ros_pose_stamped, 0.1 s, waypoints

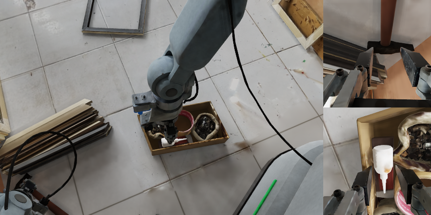R 334 -38 72, -16 14 -98, 74 -64 -22, 34. L 582 365 59, 44 3 -90, -8 100 0, 36. Camera 219 147 864, 23 -30 -93, -78 -62 0
right_pose: {position: {x: 0.3345, y: -0.0377, z: 0.0721}, orientation: {x: -0.904, y: -0.414, z: 0.046, w: 0.099}}
right_gripper: {position: 0.0339}
left_pose: {position: {x: 0.5822, y: 0.3645, z: 0.0593}, orientation: {x: -0.040, y: 0.973, z: 0.007, w: 0.228}}
left_gripper: {position: 0.0364}

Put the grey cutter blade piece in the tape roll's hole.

right_pose: {position: {x: 0.3476, y: -0.0419, z: 0.0892}, orientation: {x: -0.901, y: -0.420, z: 0.044, w: 0.099}}
right_gripper: {position: 0.0337}
left_pose: {position: {x: 0.5828, y: 0.3646, z: 0.0597}, orientation: {x: -0.040, y: 0.973, z: 0.007, w: 0.227}}
left_gripper: {position: 0.0363}
